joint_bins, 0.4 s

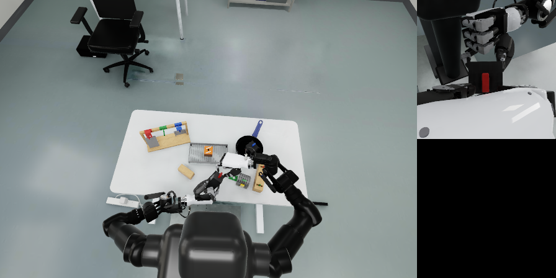R joints 57 -38 41 88 -95 38 27, 344 -51 189, -57 49 -66, 45 86 25, 28, tips -54 113 197, -55 178 187, -63 128 153, -84 130 144, -104 131 134. L joints -17 29 -32 -108 -92 14 19, 303 -19 146, 89 -44 -9, -45 -86 -25, 48, tips 39 117 193, 42 189 193, 56 130 159, 76 134 150, 96 137 141. Camera 67 10 1147, 43 2 -90, 7 -100 2

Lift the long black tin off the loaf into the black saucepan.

131 126 119 131 133 122 124 0 128 135 127 128 122 129 128 128 128 128 128 128 128 128 128 128 128 128 128 128 128 128 0 128 128 128 128 128 128 128 128 128 128 128 128 128 128 128
